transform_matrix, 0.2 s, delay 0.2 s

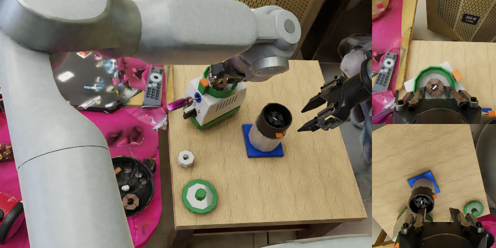R 410 -167 196, 13 31 -94, -93 37 0, 47. L 551 -24 131, 38 2 -92, 5 -100 0, 35. Camera 3 205 869, 50 -16 -85, -9 -99 14
right matrix: -0.349 -0.928 0.129 0.410 -0.874 0.372 0.313 -0.167 -0.338 -0.004 -0.941 0.196; gripper: 0.047
left matrix: 0.923 0.054 0.381 0.551 0.052 -0.999 0.017 -0.024 0.382 0.004 -0.924 0.131; gripper: 0.035

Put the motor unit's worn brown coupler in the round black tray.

right matrix: -0.462 -0.872 0.161 0.409 -0.823 0.489 0.291 -0.139 -0.332 0.002 -0.943 0.190
left matrix: 0.926 0.058 0.374 0.549 0.054 -0.998 0.022 -0.022 0.375 -0.001 -0.927 0.142; gripper: 0.000
